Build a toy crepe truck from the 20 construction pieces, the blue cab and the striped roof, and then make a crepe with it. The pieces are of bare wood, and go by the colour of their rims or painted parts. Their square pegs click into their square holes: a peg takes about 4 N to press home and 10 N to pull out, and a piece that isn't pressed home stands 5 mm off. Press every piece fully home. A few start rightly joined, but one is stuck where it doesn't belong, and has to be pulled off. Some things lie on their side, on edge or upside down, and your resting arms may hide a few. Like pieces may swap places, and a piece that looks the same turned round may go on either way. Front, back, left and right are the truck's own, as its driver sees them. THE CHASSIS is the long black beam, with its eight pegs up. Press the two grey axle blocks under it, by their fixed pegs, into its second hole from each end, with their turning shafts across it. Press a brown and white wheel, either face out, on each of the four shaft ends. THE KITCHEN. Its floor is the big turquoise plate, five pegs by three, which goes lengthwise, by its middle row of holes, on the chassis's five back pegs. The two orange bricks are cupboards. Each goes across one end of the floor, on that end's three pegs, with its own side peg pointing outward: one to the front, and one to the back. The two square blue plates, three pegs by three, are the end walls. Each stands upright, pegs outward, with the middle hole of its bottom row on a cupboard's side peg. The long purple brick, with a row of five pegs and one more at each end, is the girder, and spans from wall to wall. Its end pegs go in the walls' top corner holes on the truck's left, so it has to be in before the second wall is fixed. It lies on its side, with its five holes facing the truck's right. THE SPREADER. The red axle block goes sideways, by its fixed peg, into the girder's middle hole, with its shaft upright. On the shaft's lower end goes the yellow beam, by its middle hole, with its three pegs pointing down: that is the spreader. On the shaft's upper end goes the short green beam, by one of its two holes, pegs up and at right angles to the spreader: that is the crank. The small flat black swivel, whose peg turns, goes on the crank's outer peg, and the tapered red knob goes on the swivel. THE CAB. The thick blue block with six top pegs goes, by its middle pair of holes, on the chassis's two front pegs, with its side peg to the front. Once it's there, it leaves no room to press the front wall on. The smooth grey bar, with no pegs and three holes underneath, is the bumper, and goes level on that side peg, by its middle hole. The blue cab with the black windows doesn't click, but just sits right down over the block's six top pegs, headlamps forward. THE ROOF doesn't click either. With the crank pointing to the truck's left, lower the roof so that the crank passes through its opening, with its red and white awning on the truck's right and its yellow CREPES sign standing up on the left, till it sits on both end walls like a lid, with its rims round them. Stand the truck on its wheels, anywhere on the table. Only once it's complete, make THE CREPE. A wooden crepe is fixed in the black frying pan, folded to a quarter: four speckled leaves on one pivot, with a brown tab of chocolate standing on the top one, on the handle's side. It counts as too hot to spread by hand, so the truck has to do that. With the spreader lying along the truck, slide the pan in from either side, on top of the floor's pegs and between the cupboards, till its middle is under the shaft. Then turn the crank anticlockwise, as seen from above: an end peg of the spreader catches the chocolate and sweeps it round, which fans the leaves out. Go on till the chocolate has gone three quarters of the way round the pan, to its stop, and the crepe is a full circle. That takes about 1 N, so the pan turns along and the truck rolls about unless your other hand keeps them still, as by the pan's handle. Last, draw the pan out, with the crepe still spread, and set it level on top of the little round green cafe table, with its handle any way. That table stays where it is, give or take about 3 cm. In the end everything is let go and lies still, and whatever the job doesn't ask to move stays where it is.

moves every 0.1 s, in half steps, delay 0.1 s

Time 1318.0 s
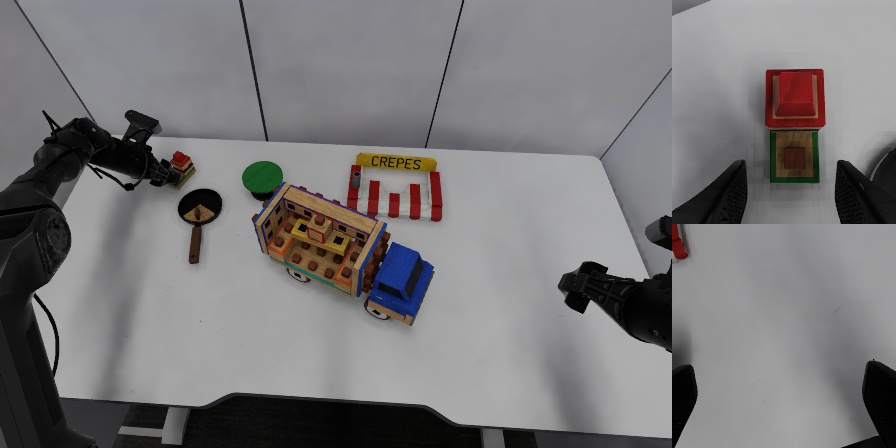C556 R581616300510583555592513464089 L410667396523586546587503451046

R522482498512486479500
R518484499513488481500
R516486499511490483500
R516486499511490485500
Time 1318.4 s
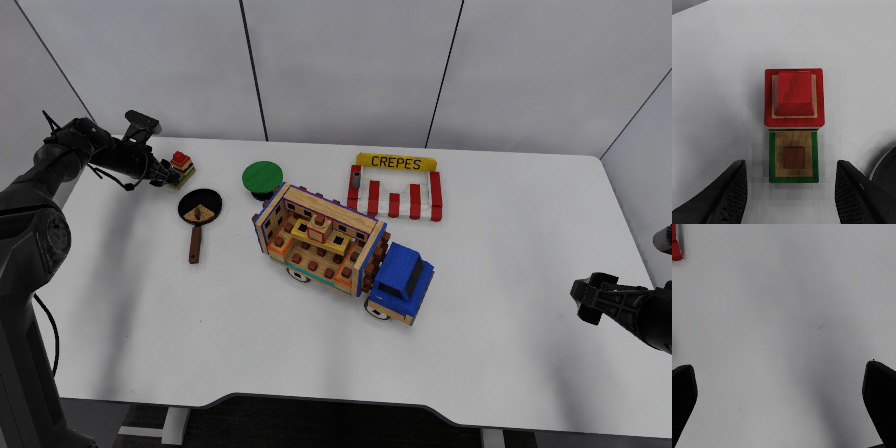C556 R584615299513580559596505472089 L410667396523586545587502450046

R516484499511492485500
R514484499509492485500
R512486501509492487500
R510488501507496489500
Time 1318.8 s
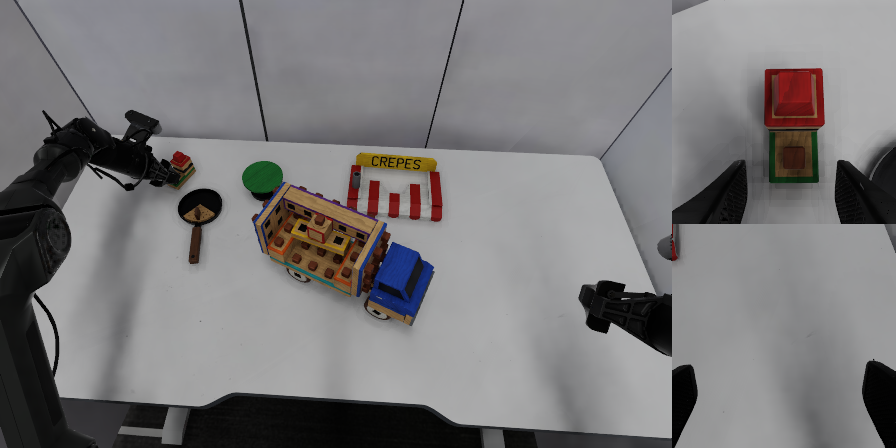C556 R586614298515577562597500476089 L410667396523586545587502450046

R506490504508498493500
R504490504508500495500
R502490506506500496500
R502490504506500498500
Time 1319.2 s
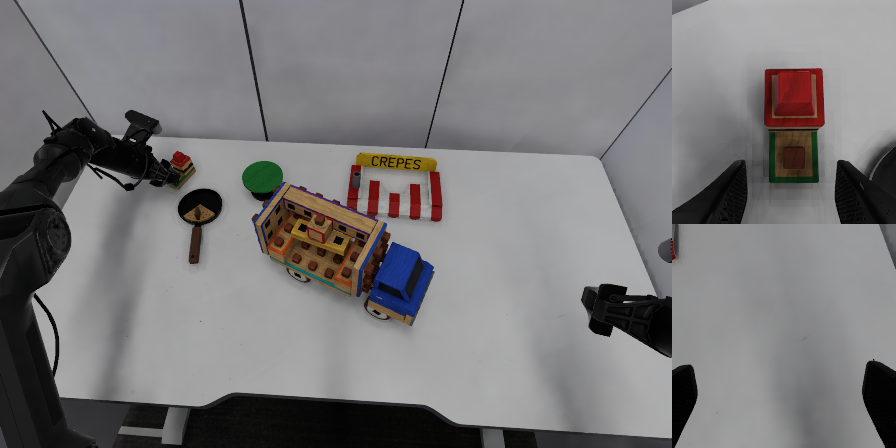C556 R586613298516576563597498478089 L410667396523586545587502450046

R504490504
R502492502
R500496502
hold
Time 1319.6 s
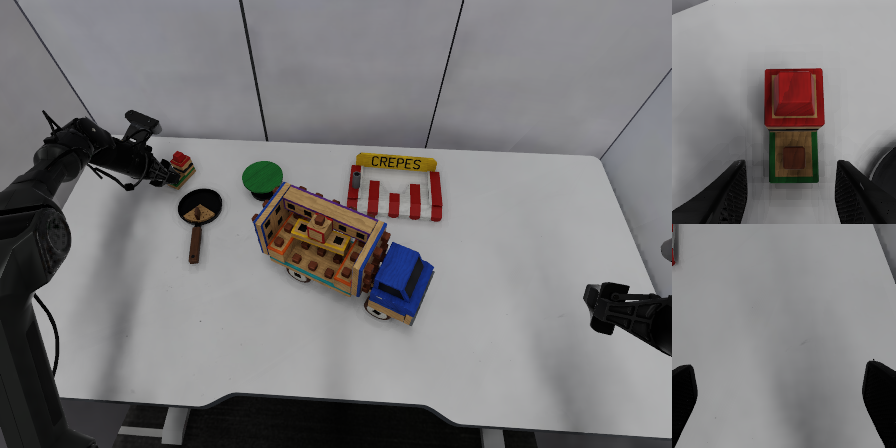C556 R587613298517575564597498478089 L410667396523586545587502450046

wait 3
L504508500500498500500
L506516500
L506524506
L507524514
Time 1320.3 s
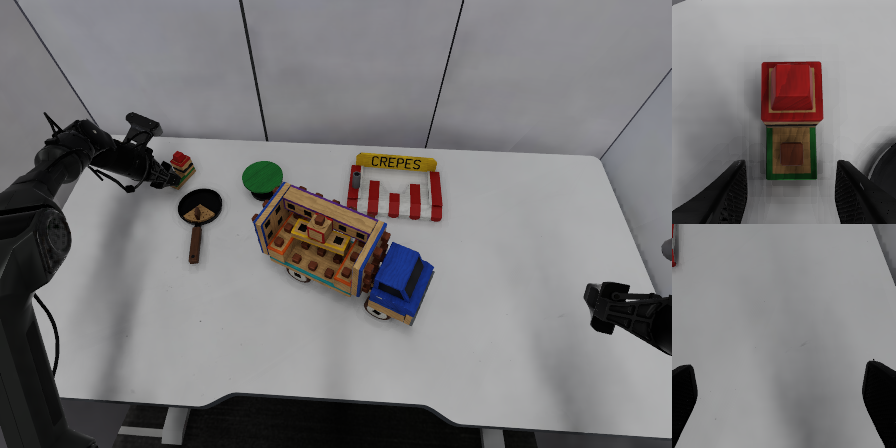C556 R587612298517575564597498478089 L410669396523586545587502451046

L509522517
L507514519
L507506519
L505504520
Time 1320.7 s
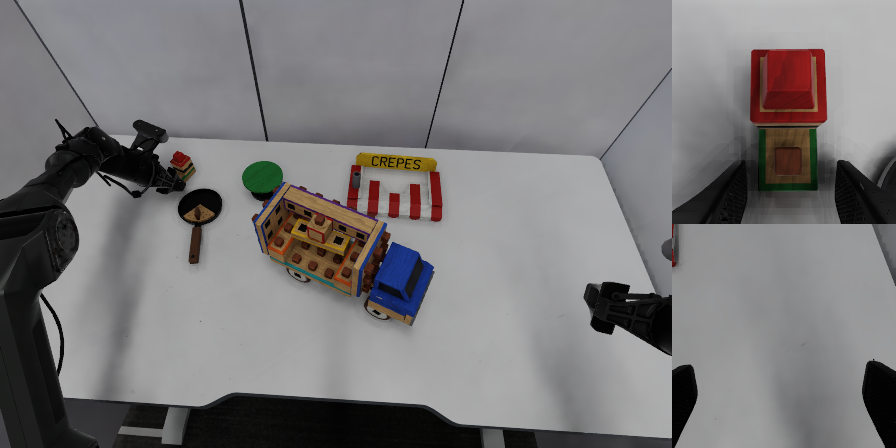C556 R587612298517575564597498478089 L411674396524587543587501451046

L505506520
L505504520
L505500516504498502460
L503494514504498502460
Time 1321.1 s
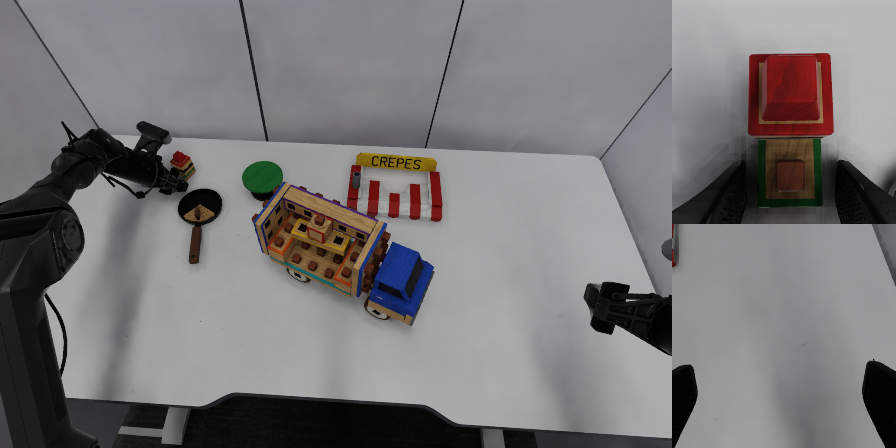C556 R587612298517575564597498478089 L412676398524587544587501450039

L503496510502498500468
L503496510502498502470
L503496508502498502470
L502496504502500502470
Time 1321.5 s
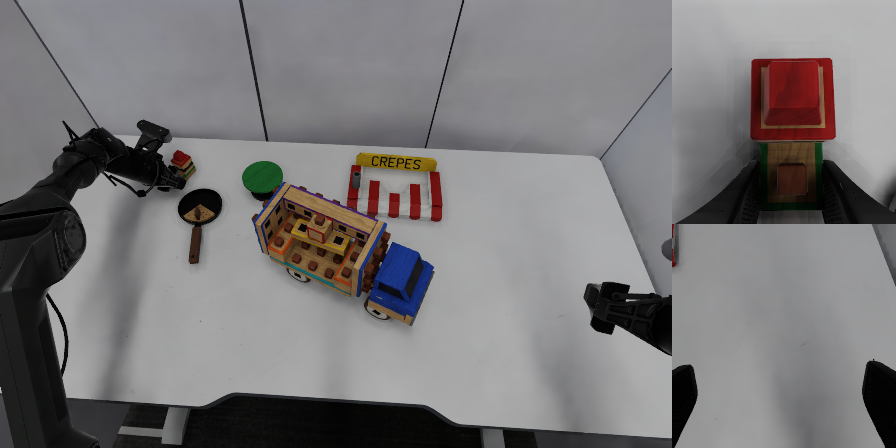C556 R587612298517575564597498478089 L412676399523586544587501451031

L500496504
L498496504
L498498502
L498498502
hold
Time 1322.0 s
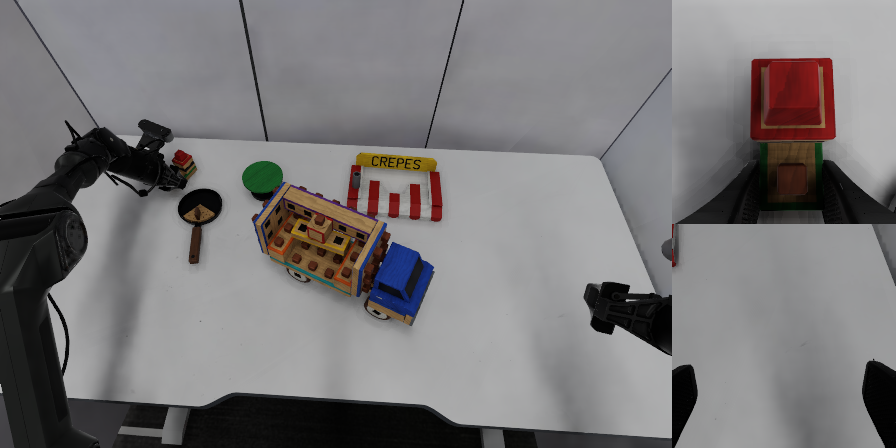C556 R587612298517575564597498478089 L412676399523586545587502451031

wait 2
L502488500
L502478500
L508466497
L512452495
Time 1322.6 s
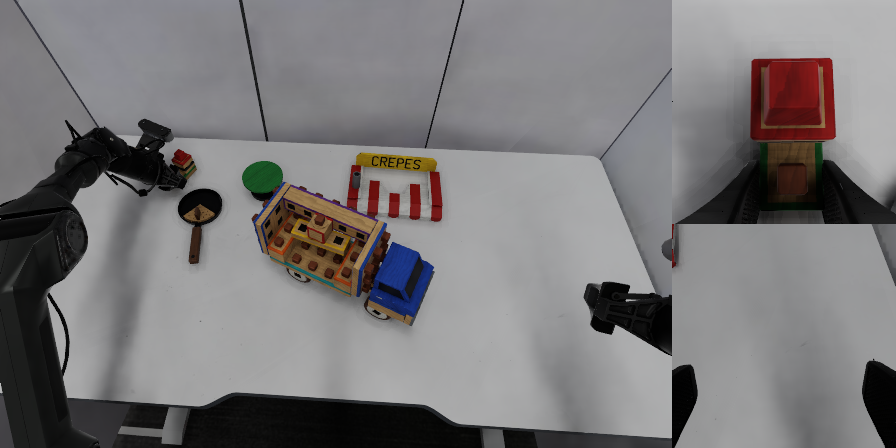C556 R587612298517575564597498478089 L412675399522586545587503451031

L523438490
L533432483
L552430470498498498490
L565430457
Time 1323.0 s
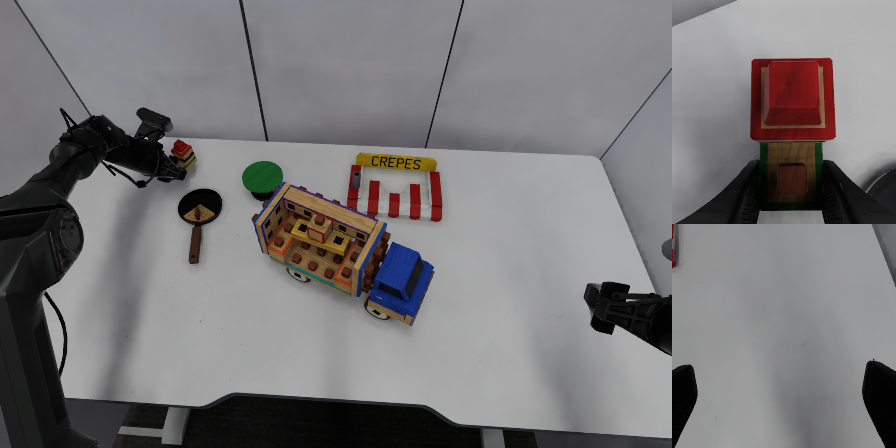C556 R587612298517575564597498478089 L415667398522586546587504451031

L580428442496498496490
L587424433
L580430438
L572440446500496500490
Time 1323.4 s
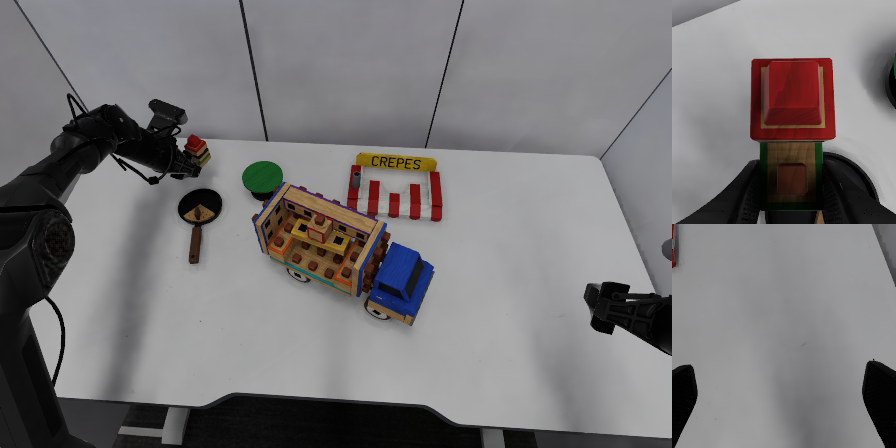C556 R587612298517575564597498478089 L428656389523587544587502451031

L563448453
L561454453
L563456451498496498490
L565458451
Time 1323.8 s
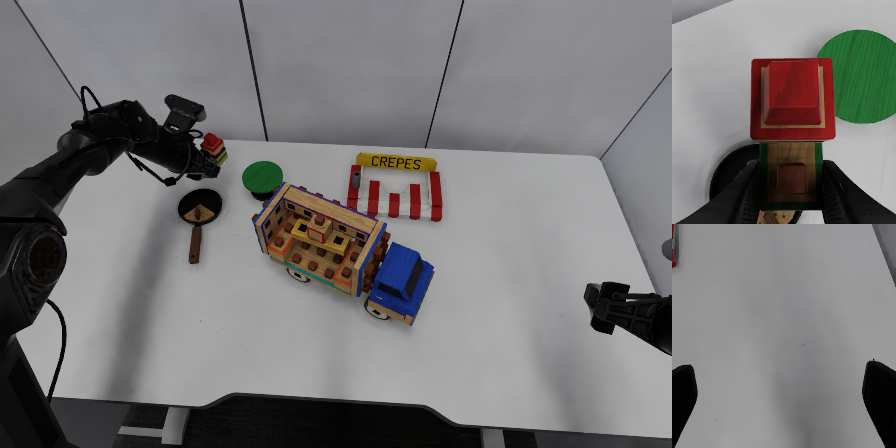C556 R587612298517575564597498478089 L440647382522587544587502452031

L565458451
L564460447
L562460447
L562460447498496500490
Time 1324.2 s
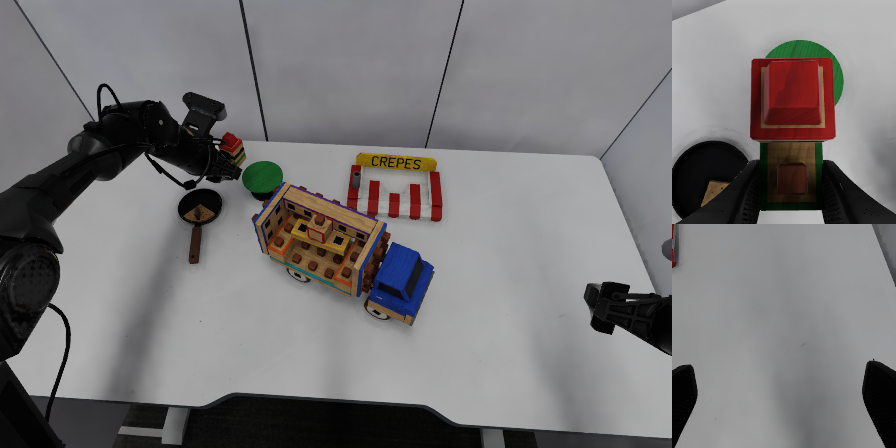C556 R587612298517575564597498478089 L451641375522587544588502452031

L562462447
L564464447496496500490
L562464445
L560462443496496500490
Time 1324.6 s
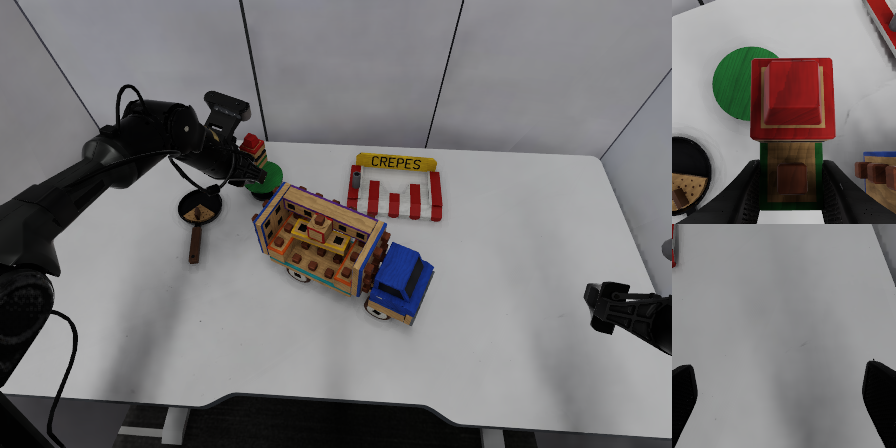C556 R587612298517575564597498478089 L462635367522587544588502453031

L550464450
L553466452
L557468452498496500490
L560466449
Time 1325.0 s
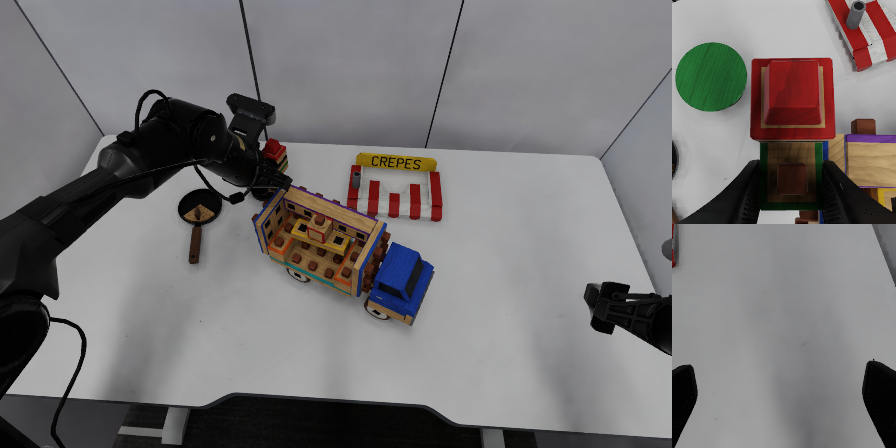C556 R587612298517575564597498478089 L473630359521588543588502453031

L562466449498494498490
L563470451
L551476458
L541480463
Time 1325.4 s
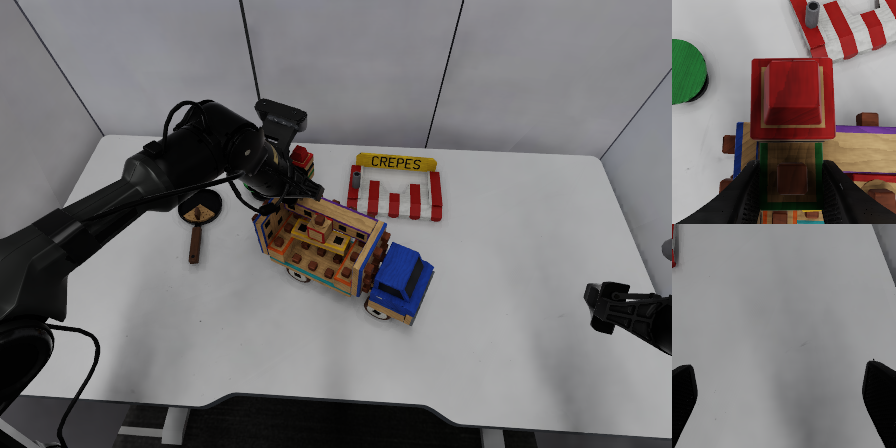C556 R587612298517575564597498478089 L484627351521588542589501454031

L534484469
L528486472
L517490483
L511498487
